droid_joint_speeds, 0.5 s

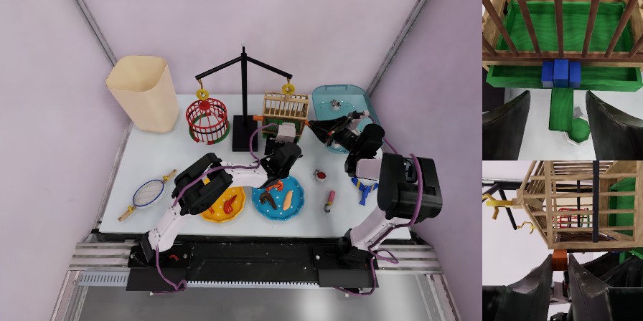R joints -10 99 39 61 -50 87, 408 -217 207, 76 65 2, 4 -2 -100, 14. L joints -58 132 86 24 -49 -15, 409 -111 99, 97 -12 -23, -13 -99 -4, 55. Camera -123 9 849, 51 3 -86, 1 -100 -3

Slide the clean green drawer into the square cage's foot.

[0.00, 0.00, 0.00, 0.00, -0.01, 0.00, 1.00, 0.01, 0.00, 0.00, -0.01, 0.01, 0.00, 0.34]
